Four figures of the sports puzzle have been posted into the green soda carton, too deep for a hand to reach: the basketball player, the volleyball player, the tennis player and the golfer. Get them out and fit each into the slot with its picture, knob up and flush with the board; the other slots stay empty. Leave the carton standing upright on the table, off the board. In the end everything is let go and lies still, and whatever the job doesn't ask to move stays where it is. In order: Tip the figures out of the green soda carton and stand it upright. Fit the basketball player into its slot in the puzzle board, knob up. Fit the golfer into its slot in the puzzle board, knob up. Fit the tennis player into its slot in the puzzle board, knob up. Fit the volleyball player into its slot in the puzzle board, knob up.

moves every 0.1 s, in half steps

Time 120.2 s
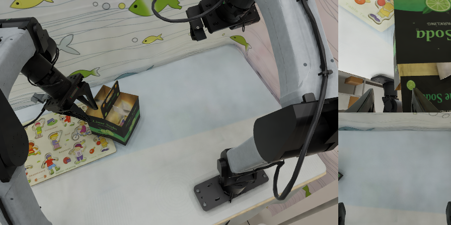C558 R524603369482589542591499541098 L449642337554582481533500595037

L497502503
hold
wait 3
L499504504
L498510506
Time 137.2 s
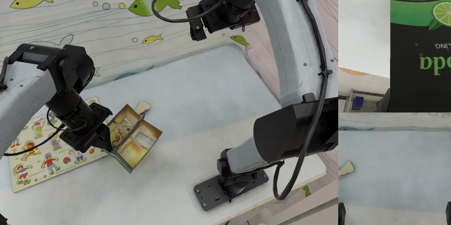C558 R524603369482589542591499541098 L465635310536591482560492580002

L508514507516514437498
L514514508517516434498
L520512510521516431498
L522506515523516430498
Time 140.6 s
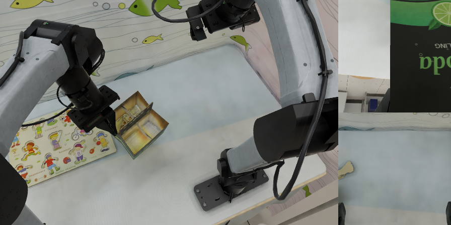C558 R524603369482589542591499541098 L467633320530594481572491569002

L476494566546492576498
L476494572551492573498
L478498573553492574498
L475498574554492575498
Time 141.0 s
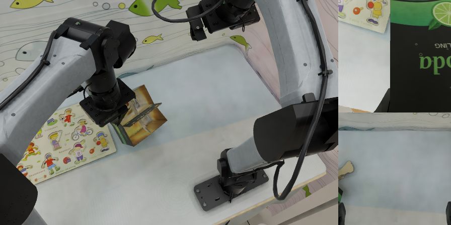C558 R524603369482589542591499541098 L469634327498600501575501566002

L476498577555494573498
L476496577558494572498
L475494565550494560498
L474492550542494551498
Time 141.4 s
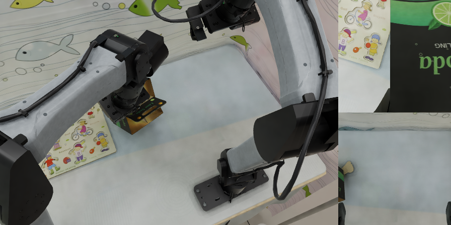C558 R524603369482589542591499541098 L469636335474594520575507566002

L474488533530494538498
L481486521522496526498
L486486514517496517498
L491488512515496512498
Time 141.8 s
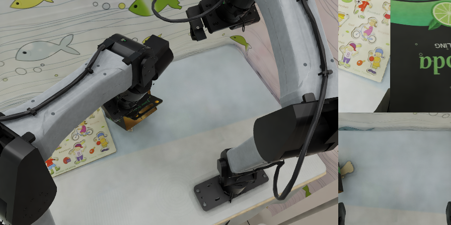C558 R524603369482589542591499541098 L467636338463589527573510568002

L494488510513498511498
L494488510513498511498
L494490509511498511498
L495492507508498507498
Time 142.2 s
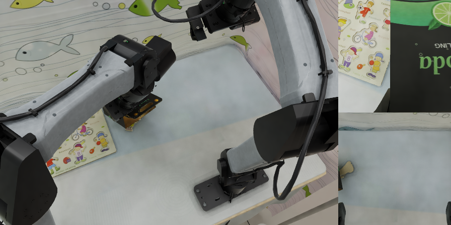C558 R524603369482589542591499541098 L467635338460587530572510569002

L496496505505500504498
hold
hold
hold
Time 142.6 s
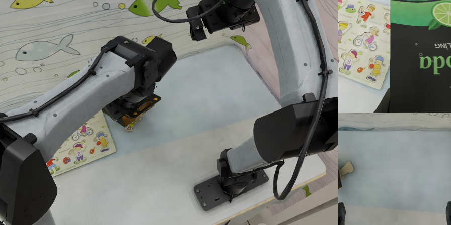C558 R524603369482589542591499541098 L466635339458585531572510569002

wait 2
L501504503503502503498
L503508508508502507498
L503518519516506519498
L502526527523506528498
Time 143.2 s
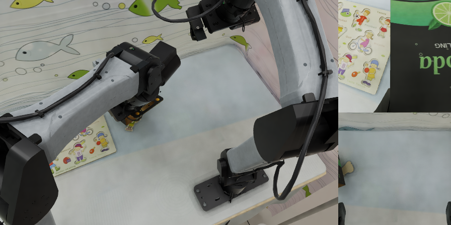C558 R524603369482589542591499541098 L468636340457583536573508568002

L497534529525506535498
L493536529527506541498
L489526522528504539498
L489514513527504536498
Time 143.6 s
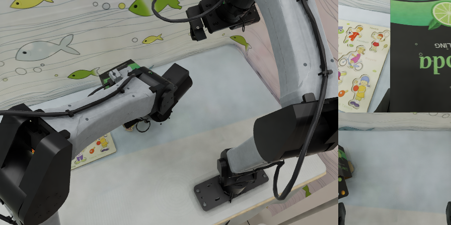C558 R524603369482589542591499541098 L470644344446567550575511566002

L489504506526502534498
L490502503527500530498
L493506502528500528498
L494508500528500528498
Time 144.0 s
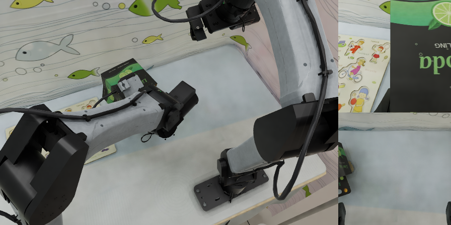C558 R524603369482589542591499541098 L470646344440554559575513565002

L494508500528500528498
L494506500527500525498
L494502500525500525498
L496498500524500522498
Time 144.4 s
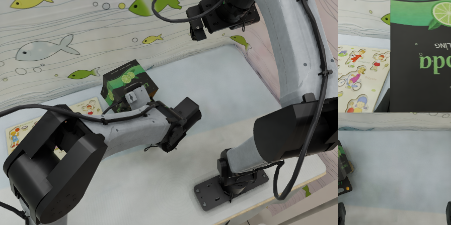C558 R524603369482589542591499541098 L470649344435539565574514566002

L496498500522500520498
L498498499521502519498
L498500499518502520498
L499500497518502520498
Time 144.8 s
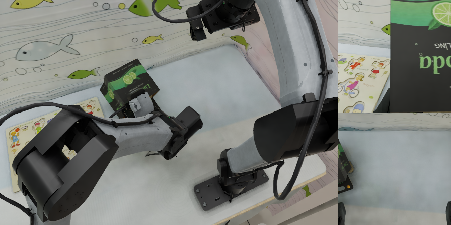C558 R524603369482589542591499541098 L470650344433525570574512566002

L497502497515500521498
L497502497515500521498
L498500499513500516498
L498498499512500513498
